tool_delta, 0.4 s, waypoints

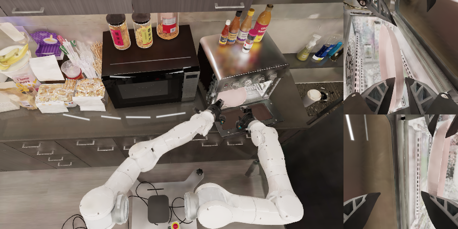R 405 1049 564, -15 57 81, -11 -82 56, 64. L 300 1014 605, 59 39 71, -25 92 -30, 16. Camera 1143, 1 89 46, 100 -1 0

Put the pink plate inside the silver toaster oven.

R502507513501500500506 L494489505499500500487
